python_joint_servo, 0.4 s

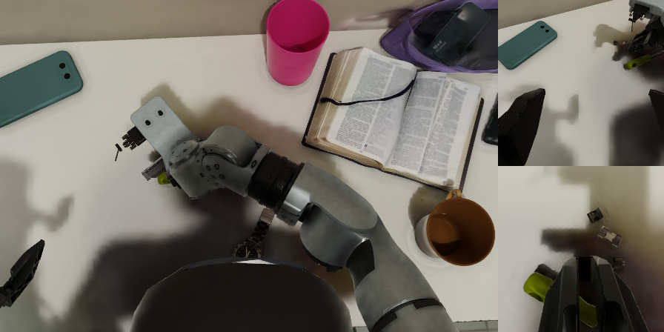R joints -79 5 51 39 79 56 -35, 289 117 30, 36 30 -88, 62 -78 -2, 8. L joints 15 38 77 -51 -14 77 -85, 153 281 189, 77 -30 -57, -34 -94 3, 82. Camera 112 9 721, 22 0 -98, 0 -100 0
right.servo_j([-1.381, 0.089, 0.885, 0.685, 1.378, 0.977, -0.618])
right.gripper.move(0.008)
left.servo_j([0.254, 0.672, 1.336, -0.896, -0.253, 1.352, -1.489])
left.gripper.move(0.082)

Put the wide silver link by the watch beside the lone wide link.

right.servo_j([-1.395, 0.121, 0.914, 0.779, 1.323, 0.900, -0.551])
right.gripper.move(0.000)
